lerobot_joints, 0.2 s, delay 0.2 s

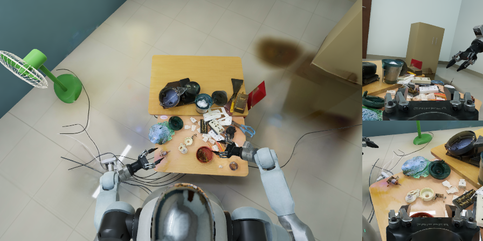R joints -74 44 32 110 18 -27 -55, 377 -175 181, 32 71 -63, 87 -49 -11, 67. L joints 88 -70 -43 -100 -24 -5 64, 325 138 187, 54 -83 -10, -81 -55 18, 69. Camera 76 6 1354, 36 2 -93, 4 -100 0
{"right_j1.pos": -73.7, "right_j2.pos": 43.5, "right_j3.pos": 31.6, "right_j4.pos": 109.8, "right_j5.pos": 17.7, "right_j6.pos": -27.4, "right_j7.pos": -55.0, "right_grip.pos": 65, "left_j1.pos": 88.3, "left_j2.pos": -69.7, "left_j3.pos": -43.0, "left_j4.pos": -100.4, "left_j5.pos": -24.1, "left_j6.pos": -4.7, "left_j7.pos": 64.4, "left_grip.pos": 66}

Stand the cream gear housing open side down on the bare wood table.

{"right_j1.pos": -34.4, "right_j2.pos": 48.3, "right_j3.pos": -7.2, "right_j4.pos": 97.3, "right_j5.pos": -3.8, "right_j6.pos": -35.1, "right_j7.pos": -67.0, "right_grip.pos": 63, "left_j1.pos": 66.1, "left_j2.pos": -71.2, "left_j3.pos": -24.8, "left_j4.pos": -69.3, "left_j5.pos": -30.4, "left_j6.pos": -22.7, "left_j7.pos": 79.4, "left_grip.pos": 65}
